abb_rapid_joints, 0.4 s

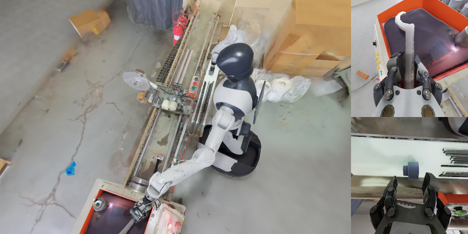R joints -130 43 70 -95 -150 12 -20, 287 -516 156, 0 0 -100, -21 98 0, 69. L joints 68 -6 -105 -39 35 20 -41, 236 1003 546, 18 89 -41, 97 -24 -9, 24. Camera 78 818 1655, 19 -39 -90, -90 -44 0
T_ROB_R: MoveAbsJ [-129.6,43.1,69.9,-94.7,-150.5,12.2,-20.5], vmax, fine, tool0;
T_ROB_R: g_MoveTo 68.6;
T_ROB_L: MoveAbsJ [68.2,-6.1,-105.3,-39.0,35.5,19.7,-41.2], vmax, fine, tool0;
T_ROB_L: g_MoveTo 24.2;

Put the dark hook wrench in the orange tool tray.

T_ROB_R: MoveAbsJ [-136.7,41.6,74.2,-91.3,-151.1,11.4,-18.8], vmax, fine, tool0;
T_ROB_R: g_MoveTo 65.8;
T_ROB_L: MoveAbsJ [32.1,-11.6,-81.2,-24.4,48.1,9.5,-35.7], vmax, fine, tool0;
T_ROB_L: g_MoveTo 0.0;
